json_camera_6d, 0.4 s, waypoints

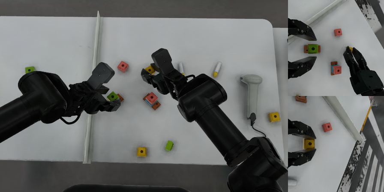R 20 -99 1210, -40 -33 85, 83 -53 18, 31. L -113 3 1134, 36 -6 93, 70 68 -23, 51. Camera 1155, 0 -31 -95
{"right": {"position": [0.020, -0.099, 1.210], "rotation": [-0.396, -0.776, -0.490, 0.826, -0.535, 0.180], "gripper": 0.031}, "left": {"position": [-0.113, 0.003, 1.134], "rotation": [0.619, -0.732, -0.285, 0.697, 0.679, -0.231], "gripper": 0.051}}

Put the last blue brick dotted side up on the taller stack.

{"right": {"position": [0.002, -0.082, 1.173], "rotation": [-0.416, -0.761, -0.498, 0.807, -0.561, 0.184], "gripper": 0.019}, "left": {"position": [-0.146, 0.003, 1.104], "rotation": [0.737, -0.622, -0.265, 0.599, 0.783, -0.170], "gripper": 0.056}}
